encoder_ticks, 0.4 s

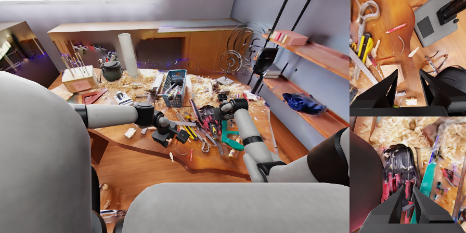R joints -7 6 -2 -95 9 66 1, 616 -199 55, 56 3 -83, 6 -100 0, 22. L joints -54 51 -78 -113 -16 22 -57, 411 89 100, -1 -15 -99, -86 51 -7, 50. Torso joints 633. Base. Camera 64 62 626, 69 0 -72, 0 -100 0
1963,2117,2026,967,2147,2799,2058,22,1438,2626,1159,761,1865,2298,1399,50,633,0,0,2048

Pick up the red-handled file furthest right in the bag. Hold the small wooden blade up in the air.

1970,2103,2036,959,2108,2806,2033,23,1418,2596,1120,795,1764,2166,1369,37,633,0,0,2048
